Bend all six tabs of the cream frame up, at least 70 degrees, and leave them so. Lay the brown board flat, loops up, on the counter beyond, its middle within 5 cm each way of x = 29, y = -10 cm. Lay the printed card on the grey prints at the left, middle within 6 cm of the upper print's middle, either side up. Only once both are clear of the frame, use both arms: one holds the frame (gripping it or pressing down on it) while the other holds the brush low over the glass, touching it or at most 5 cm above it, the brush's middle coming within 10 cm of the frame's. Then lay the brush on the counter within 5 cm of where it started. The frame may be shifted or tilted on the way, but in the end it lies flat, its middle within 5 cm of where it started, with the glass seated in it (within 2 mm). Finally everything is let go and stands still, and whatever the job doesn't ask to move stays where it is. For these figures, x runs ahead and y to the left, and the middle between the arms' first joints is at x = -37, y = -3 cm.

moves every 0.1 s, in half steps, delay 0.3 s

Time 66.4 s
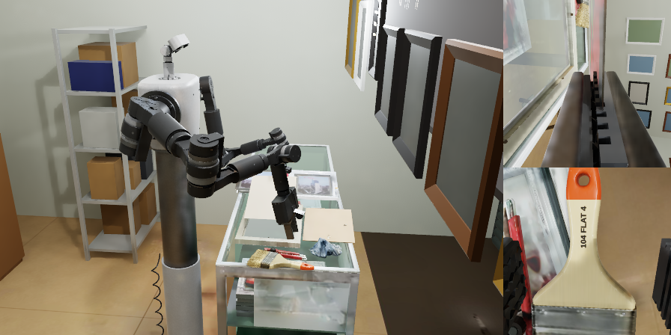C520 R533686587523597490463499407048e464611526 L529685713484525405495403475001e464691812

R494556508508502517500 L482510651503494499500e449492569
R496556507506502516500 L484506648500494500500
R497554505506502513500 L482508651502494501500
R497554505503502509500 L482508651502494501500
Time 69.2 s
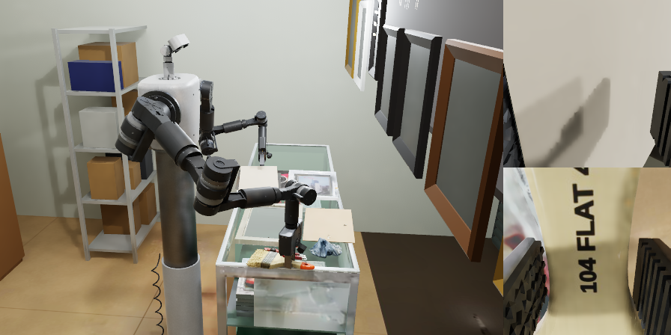C520 R532717589499600500461499408033e468628535 L515710825496563422497422437043e435676863

L508452524504500498500
L523448487517502497500
L539450452528504497500
L556464408540508493500
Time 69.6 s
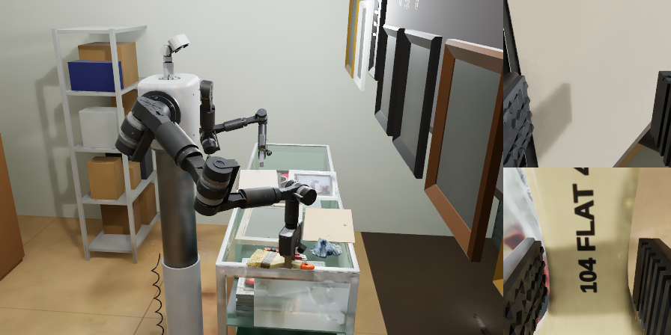C520 R532717589499600500461499408033e468628535 L515708830496563422497422437043e436675864

L570480383549508492500e622540406
L571484364548512496500e708608110
L557476392521506490500e672572107
L557470363523504494500e628508165
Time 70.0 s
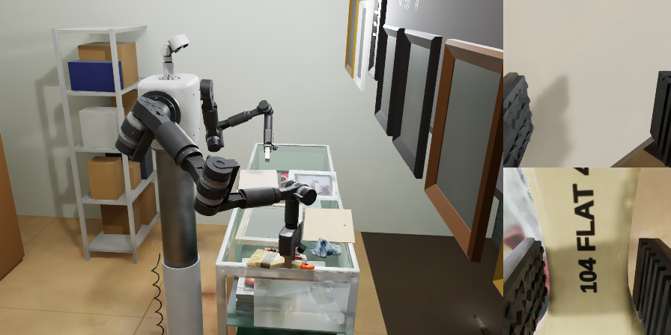C520 R532717589499600500461499408033e468628535 L523700820495581442495442419043e448674859

L553476329529504495500e571478252
L543484327530510494500
L506498339519508496500
L478506349514506497500
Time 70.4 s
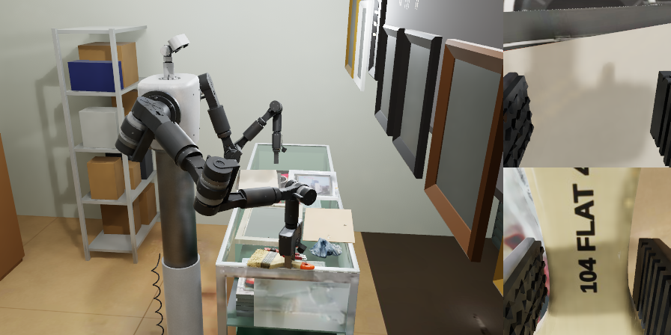C520 R532717589499600500461499408033e468628535 L535698802497595467490467406043e474685804

L463512346510504499500
L457512340506504502500e458506441
L454514345504506501500e466508465
L456516356508506498500
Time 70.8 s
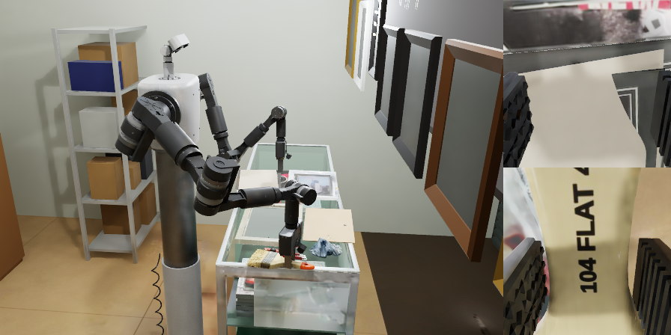C520 R532717589499600500461499408033e468628535 L537697774500598482487482402043e474683780

L455518358510504499500
L453522361510504499500e496496481
L457534388513504499500e502500497
L460544411516506498500
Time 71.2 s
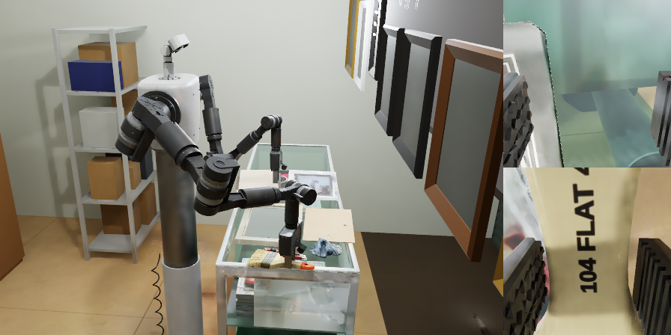C520 R532717589499600500461499408033e468628535 L528700739500599489486489402043e466683767

L469538441512504501500
L478526461507504500500e515498510
L489512483e518500517
hold
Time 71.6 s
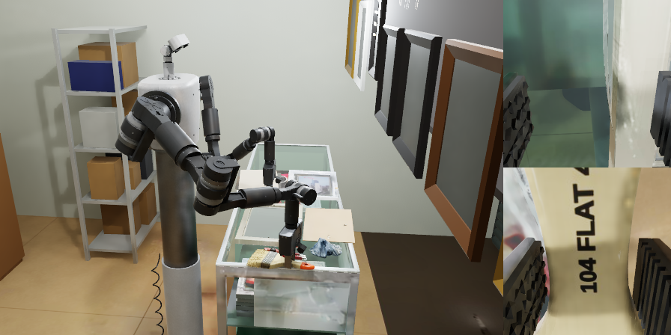C520 R532717589499600500461499408033e468628535 L520707717501600497484497401043e465683764

hold
hold
hold
R500492500 L501512496500498500500
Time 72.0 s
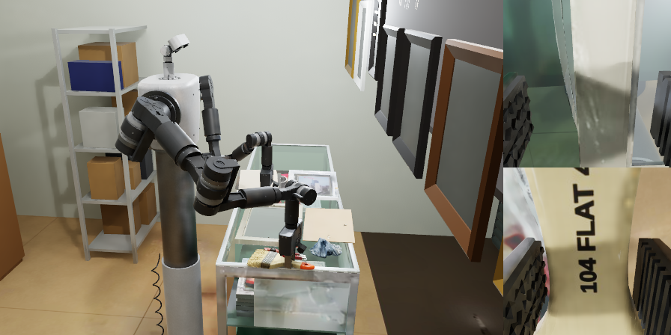C520 R532717589499600500461499408033e468628535 L517710713500600499483499401043e466683765

R500484500 L499522490499496502500
R501470503 L499524494e520502528
R501456503 L497522501e531502540
R493452522500494500490 L504516508
R485456541500490500490 L504514505
R473470573501484498490 L502508501502500501460e524498525
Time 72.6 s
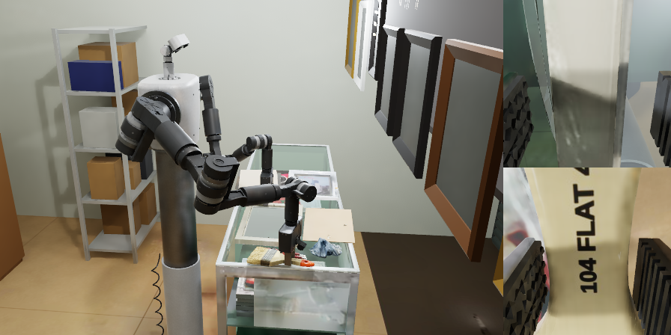C520 R532713590499600499461499408033e469626535 L517713712499600498485498401043e467684768

R465482597501478498490 L499504502502500501460e532494528
R460494615500474500490e535534549 L506502506502500497474
R461500623500474500490e539544564 L503502502501500498477
R471508627503480499490 L499500502500500500477
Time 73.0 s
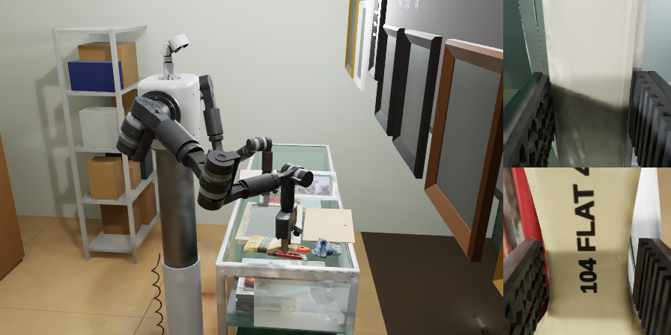C520 R528706600500600500469500405033e472625537 L517716712499600499485499401025e471684772

R483512623501486498490 L500500500500500500477e521496519
R498514616500492500490 Le524494521
R507514613 L504500505
R510512605e529542594
